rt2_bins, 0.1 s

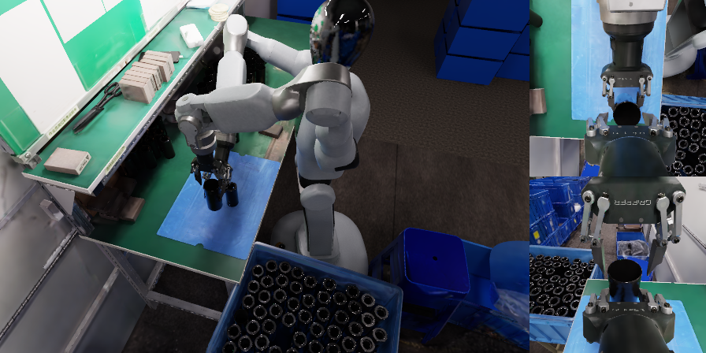R 401 230 189, 24 79 -57, 96 -29 0, 52. L 401 224 245, 0 0 -100, -96 29 0, 67. Camera 257 899 1093, -3 -64 -77, -100 5 0

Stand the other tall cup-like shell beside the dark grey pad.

0 128 119 128 128 128 128 180 128 128 128 128 128 128 86
